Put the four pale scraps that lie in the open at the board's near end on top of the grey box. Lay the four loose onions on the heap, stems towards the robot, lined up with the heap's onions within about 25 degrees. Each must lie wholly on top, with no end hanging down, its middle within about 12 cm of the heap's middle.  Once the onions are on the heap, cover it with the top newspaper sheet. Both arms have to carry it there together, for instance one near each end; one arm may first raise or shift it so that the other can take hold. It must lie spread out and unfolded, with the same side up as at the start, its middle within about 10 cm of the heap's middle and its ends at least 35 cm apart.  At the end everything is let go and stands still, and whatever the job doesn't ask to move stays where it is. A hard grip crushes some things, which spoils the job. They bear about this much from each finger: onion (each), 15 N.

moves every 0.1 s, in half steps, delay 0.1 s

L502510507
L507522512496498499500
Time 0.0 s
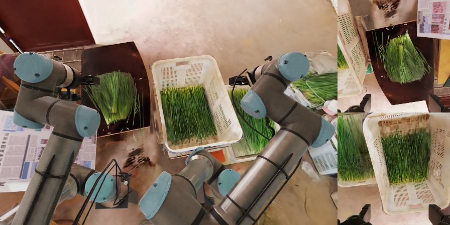C562 R580662372496588547400497497087 L416660370501587549400501500087

L515552531492498500500
L526582546488496499500
L538622569482494499460
L548654588478492498460
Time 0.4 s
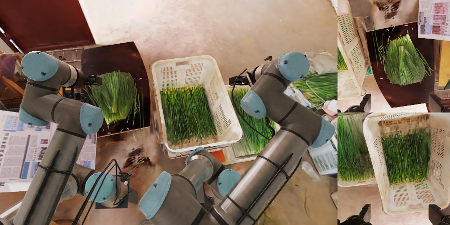C562 R580662372496588547400497497087 L418667374500589546400501499087

L555680603474490497460
L559696610472490497490
L562706615472490497460
L563710617469490498460
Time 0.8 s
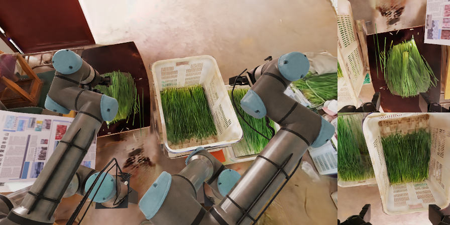C562 R580662372496588547400497497087 L425688387500593536400502494048

L565714618469490498467
L565714618469490498468
L565714618469490498471
L565712620470490497483
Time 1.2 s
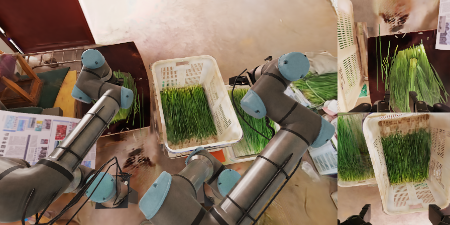C562 R580662372496588547400497497087 L432714401499597523401501490019

L565714618470490497500
L565716618470488497500
L563720611470488497500
L562724604469488498500
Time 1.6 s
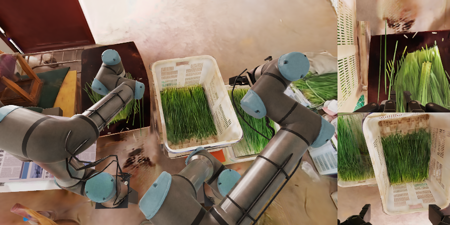C562 R580662372496588547400497497087 L440739415499599511401501485015

L561728592476492498500
L561732584482494499500
L560734571490496499500
L561736561
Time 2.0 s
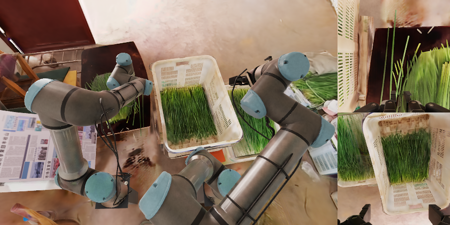C562 R580662372496588547400497497087 L447766426500600501402500482015

L554716547
L548696537
L537654526
L529616518
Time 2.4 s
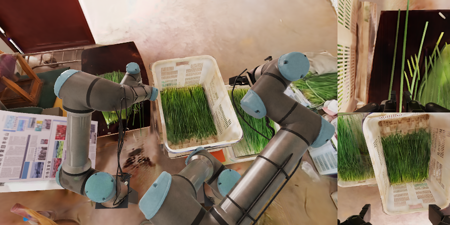C562 R580662372496588547400497497087 L453792432500600500402500481015

L520576511
L513544507
L507524504
L505512503
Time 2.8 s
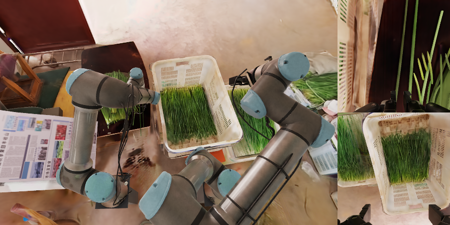C562 R580662372496588547400497497087 L455800433500600500402500481015

L503506503
L504502501
L502502500
hold
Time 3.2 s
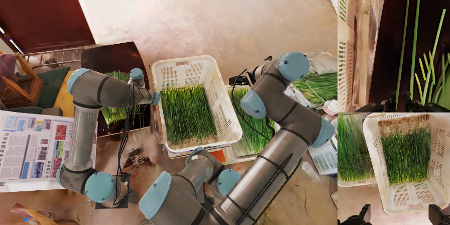C562 R580662372496588547400497497087 L456801433500600500402500481015

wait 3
L500512502
L499526506
L498550510
L497570514
L495570511
L496566509
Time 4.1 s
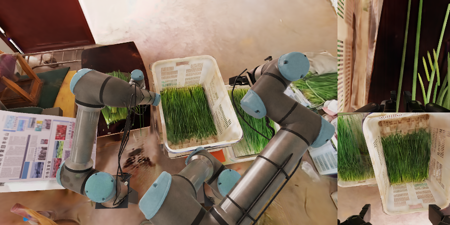C562 R580662372496588547400497497087 L456807434500600500402500481015

L497546505
L497530503
L498516501
L498508501
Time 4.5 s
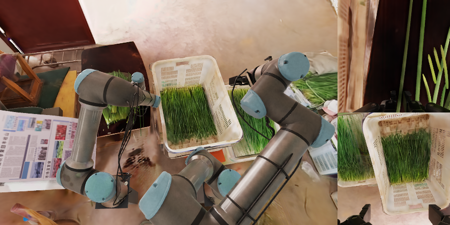C562 R580662372496588547400497497087 L456813435500600500402500481015

L498504500
L498502500
L497502497
L497502497
L497504497
L500500500
hold
L500498500
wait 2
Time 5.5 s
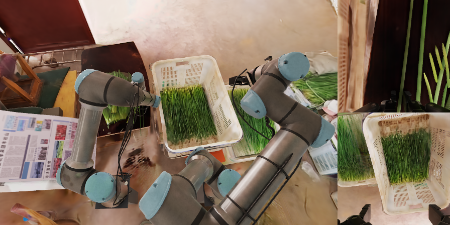C562 R580662372496588547400497497087 L456813435500600500402500481015

hold
L499496498
L499492498
L499492498
L500492500
L500494500
L500496500
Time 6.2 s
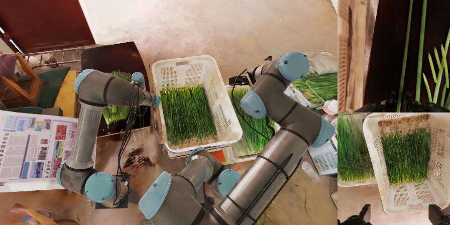C562 R580662372496588547400497497087 L456812435500600500402500481015

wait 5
L498502501
hold
hold
L498502501500500498493
L498502501500500498493
L500502500500500498493
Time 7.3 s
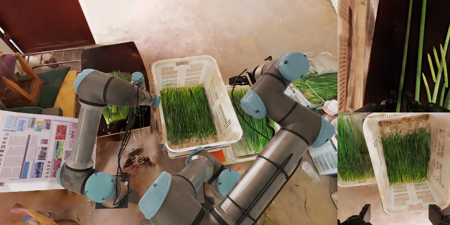C562 R580662372496588547400497497087 L455812435500600500402500481015

hold
hold
hold
hold
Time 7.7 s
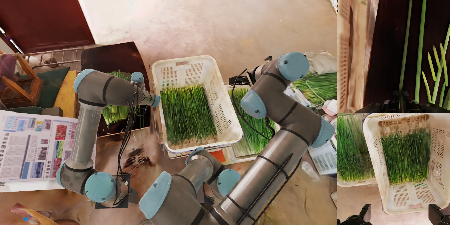C562 R580662372496588547400497497087 L455812435501600501402501481008

L500500498
L499498498
L499498498500500502507
L499498498500500502507
L499498498500500502507
L500498498500500502507
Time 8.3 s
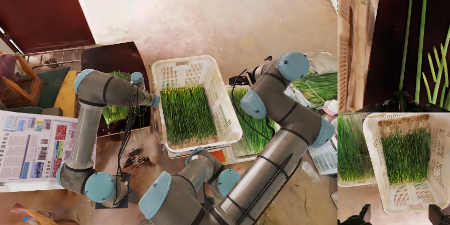C562 R580662372496588547400497497087 L455812435500600500402501481011

hold
hold
hold
hold
hold
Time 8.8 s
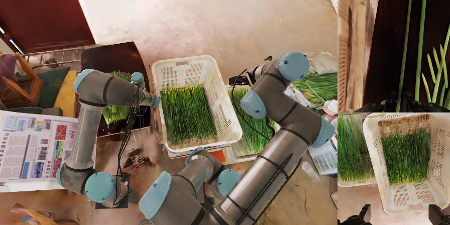C562 R580662372496588547400497497087 L455812435500600500402500481015

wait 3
L500502500
L500504500
L500504500
L500504500
L498506500500500500493
L498506500500500500493
L498506500500500500493
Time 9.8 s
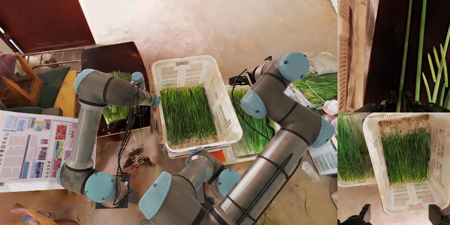C562 R580662372496588547400497497087 L456812435500600500402500481015

hold
hold
hold
hold
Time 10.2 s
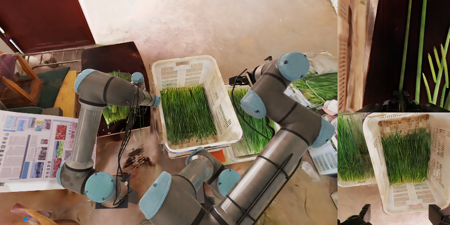C562 R580662372496588547400497497087 L455813435500600500402500481008

hold
L500488500
L500476500
L500444500
L500414500
L488394499
L474382497
L468398496
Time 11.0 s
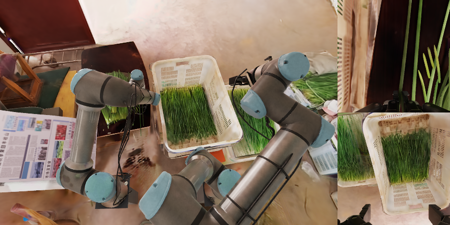C562 R580662372496588547400497497087 L455803435500600500402500481008

L466418496
L474444497
L482466498
L490480499
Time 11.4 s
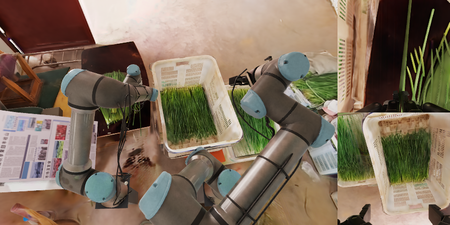C562 R580662372496588547400497497087 L451794435500600500402500481008

L494488499
L498492500
L499494498
L500494498
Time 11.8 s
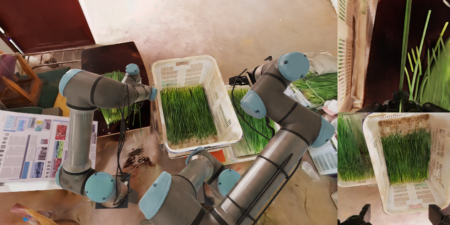C562 R580662372496588547400497497087 L451793435500600500402500481008

L500496500
hold
hold
hold
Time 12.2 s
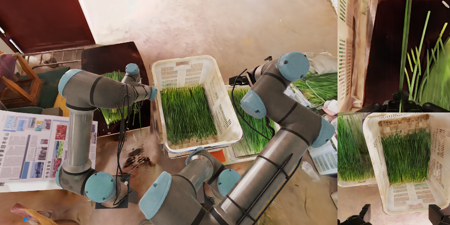C562 R580662372496588547400497497087 L450792435500600500402500481008

hold
L488498505
L475494510
L438484524500496500500
L404474538500492500500
L360470555500488500500
L326468569500486500500
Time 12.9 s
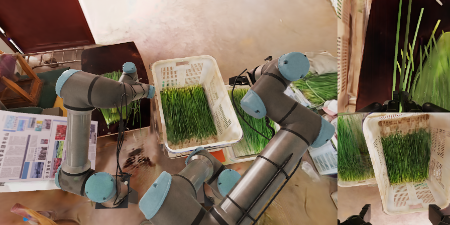C562 R580662372496588547400497497087 L442790438500600500402500479008

L298476579500484500500
L281486581500482500500
L273494583500482500500
L270498584500482500500
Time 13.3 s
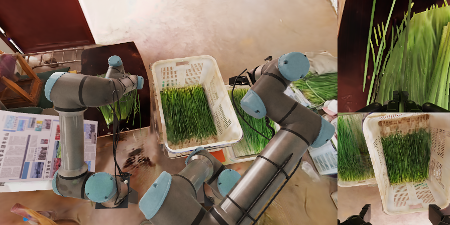C562 R580662372496588547400497497087 L419787448500600500404500473008

L286512578500484500500
L302524572500486500500
L341548557498490500500
L375568545498492500500
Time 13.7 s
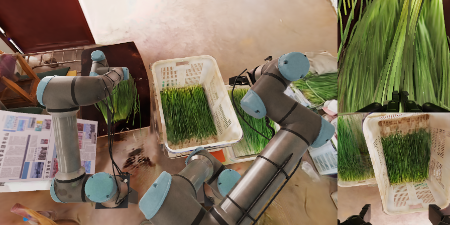C562 R580662372496588547400497497087 L394788457500600501406500466008

L416572528
L448570518
L473552508
L486536505
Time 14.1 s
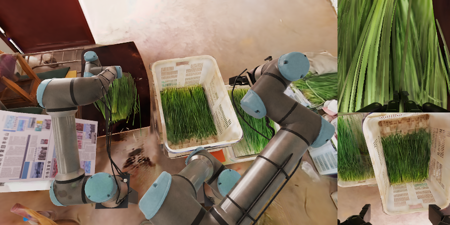C562 R580662372496588547400497497087 L384796460500600500407500464008

L493522502
L498512501
L498508500
L500506500
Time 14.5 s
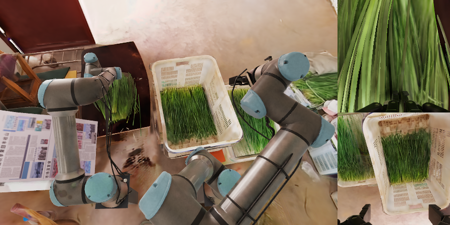C562 R580662372496588547400497497087 L383798461500600500407500464008

L500504500
hold
hold
hold
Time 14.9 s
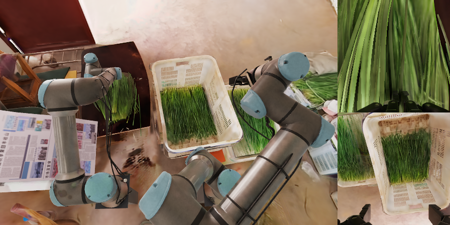C562 R580662372496588547400497497087 L383799461500600500407500464008

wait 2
L500498500500500500507
L500498500500500500507
L500486500500500500507
L500474498500500500507
L520452486
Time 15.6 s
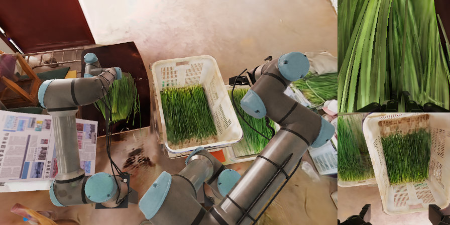C562 R580662372496588547400497497087 L383799461500600500407500464015

L538436472
L581442442500502500500
L616452418500504500500
L648470397500508500500
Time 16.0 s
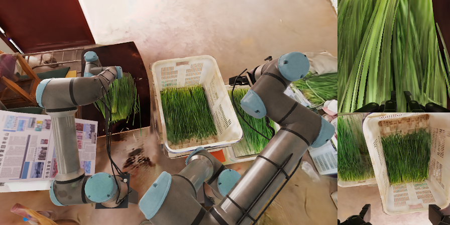C562 R580662372496588547400497497087 L389792457500600500406500465015

L668484382500510500500
L679494372500512500500
L685500365500512500500
L688504362500512500500
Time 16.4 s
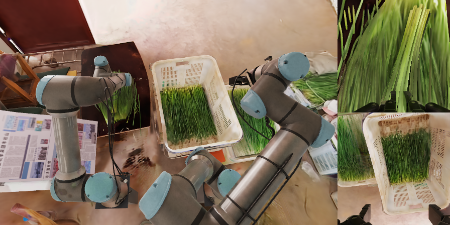C562 R580662372496588547400497497087 L409790443500600500405500469015

L690506362500512500500
L687518364500512500500
L685530365500512500500
L660552382500510500500
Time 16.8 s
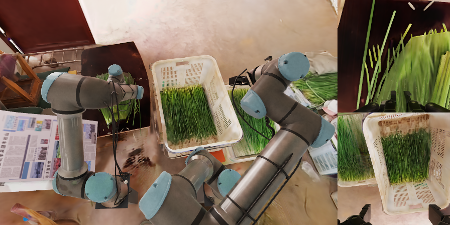C562 R580662372496588547400497497087 L432792427500600500404500474015

L640568397500506500500
L602568423
L572562444
L545546462
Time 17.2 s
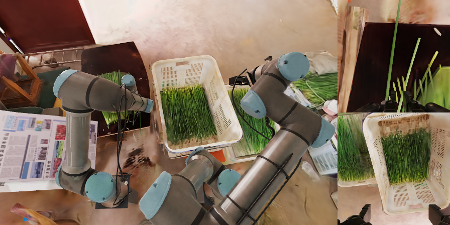C562 R580662372496588547400497497087 L448799415500600500403500476015

L524530477
L514516487
L506510493
L503506495
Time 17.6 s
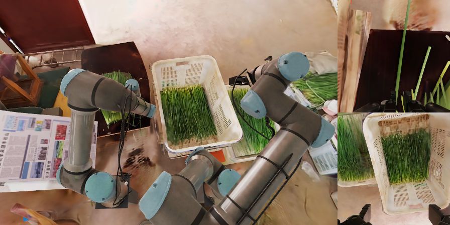C562 R580662372496588547400497497087 L451802413500600500403500476015

L501504496
hold
hold
hold
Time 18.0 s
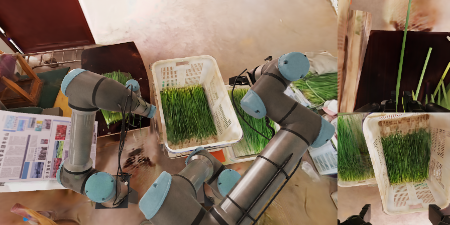C562 R580662372496588547400497497087 L451803413500600500403500476015

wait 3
L500510500
L500522500
L500540502
L500554502
L501552504
L501548502
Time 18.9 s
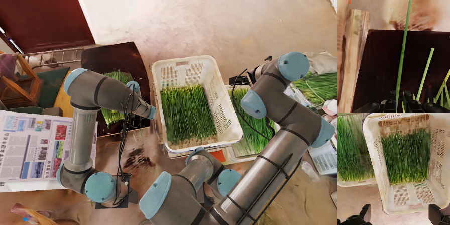C562 R580662372496588547400497497087 L451808412500600499403500476015

L501536502
L501524502
L501512502502500500493
L501506502502500500493
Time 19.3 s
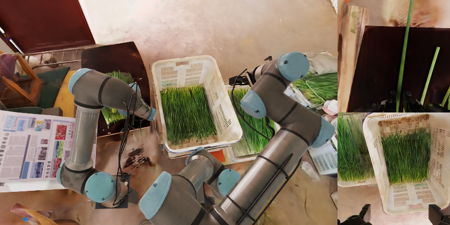C562 R580662372496588547400497497087 L451812412500600499403500476015

L501502502502500500493
hold
hold
hold
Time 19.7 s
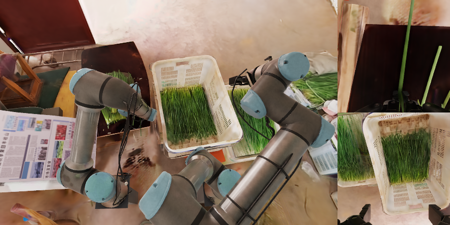C562 R580662372496588547400497497087 L451812413500600500403500476008

hold
L498488500
L498478500
L498446500
L498416501
L485394500
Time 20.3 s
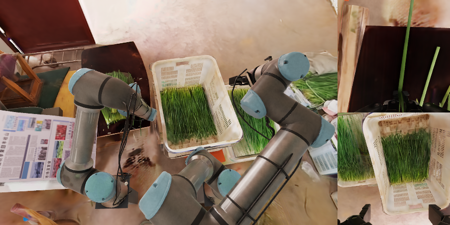C562 R580662372496588547400497497087 L451809412499600500403500476008

L474384497
L468400496
L466418496
L474446497
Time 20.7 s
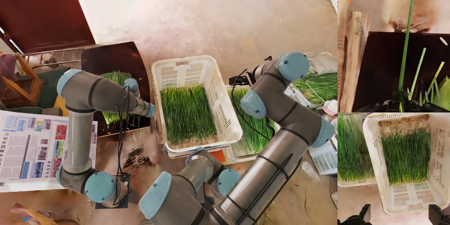C562 R580662372496588547400497497087 L448797412499600500403500476008

L482466499
L490480499
L494488500
L496494501
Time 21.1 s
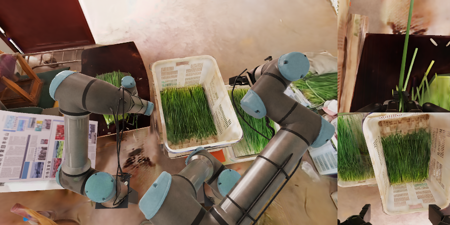C562 R580662372496588547400497497087 L446793412499600500403500476008

L498496501
hold
hold
hold
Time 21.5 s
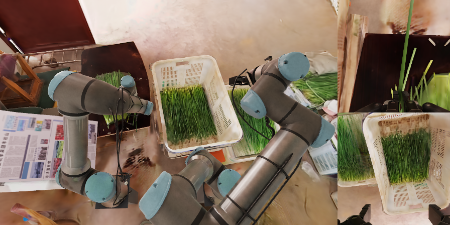C562 R580662372496588547400497497087 L445792412500600500403500476008

hold
L490498508
L480494515
L445484538500496500500
L413474558
L371470585500492500500
L340470604500490500500
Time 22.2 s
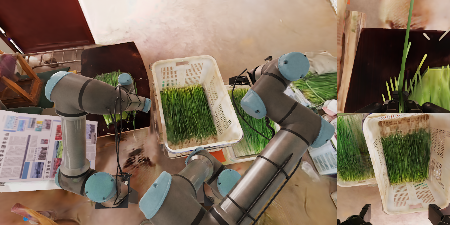C562 R580662372496588547400497497087 L438790417500600500403500475008

L315478618500488500500
L301486627500488500500
L292494631500488500500
L289500632498488500500
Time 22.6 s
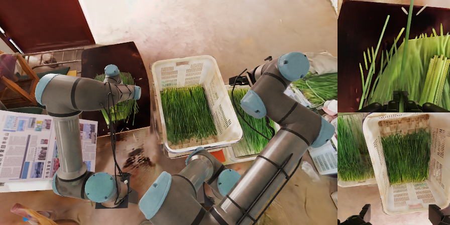C562 R580662372496588547400497497087 L417787432500600501405500470008

L302512623498488500500
L316522614498490500500
L351546592500492500500
L383568571
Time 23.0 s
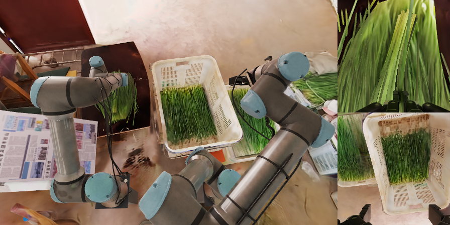C562 R580662372496588547400497497087 L393788447500600500406500466008

L420572548
L451570529
L473552516
L485534509
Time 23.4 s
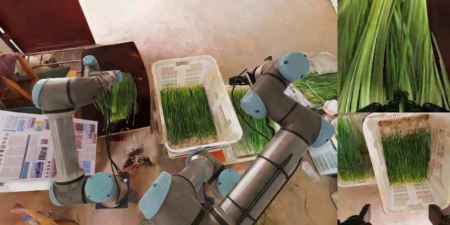C562 R580662372496588547400497497087 L384796452500600500406500465008

L493520504
L496512501
L498506500
hold
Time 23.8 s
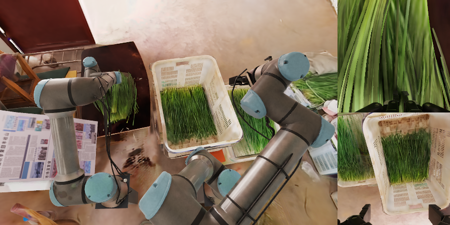C562 R580662372496588547400497497087 L383799453500600500406500465008

hold
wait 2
L502498499500500500505
L502498499500500500505
L502484499500500500505
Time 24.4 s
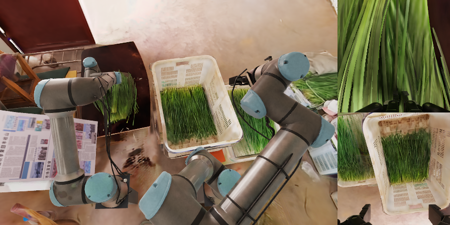C562 R580662372496588547400497497087 L383799453500600500406500465008

L502472500500500500505
L521452491
L538438479
L580442454500508500500
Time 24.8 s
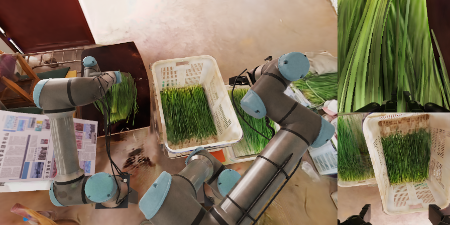C562 R580662372496588547400497497087 L385795452500600500406500465013

L616452432500516500500
L650470414500528500500
L672486401500536500500
L686498392500544500500
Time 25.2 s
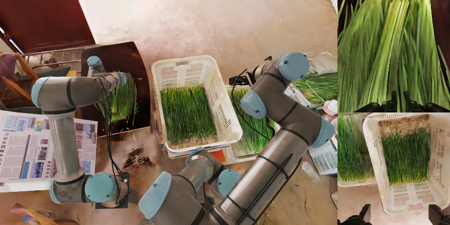C562 R580662372496588547400497497087 L399790444500600500404500472013

L691504388500548500500
L691520388500548500500
L689534389500548500500
L665554403500536500500
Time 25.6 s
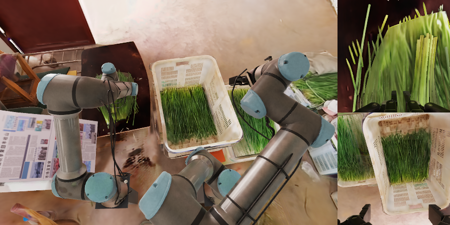C562 R580662372496588547400497497087 L422792430500600500400500491013

L643572417500524500500
L604568438500514500500
L575564455500508500500
L544546472
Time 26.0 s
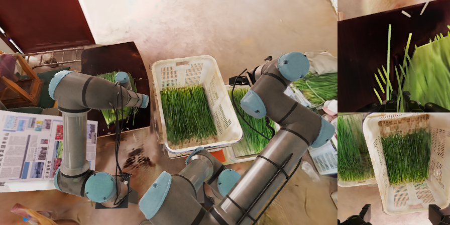C562 R580662372496588547400497497087 L438799421500600500400500501013

L525530484
L512518493
L507510498
L502506499
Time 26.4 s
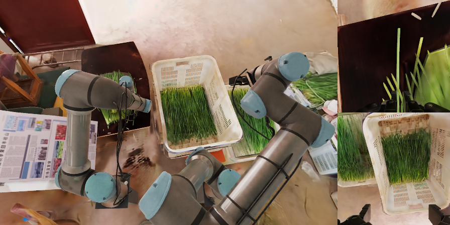C562 R580662372496588547400497497087 L441802419500600500400500502013

L502504500
hold
hold
hold
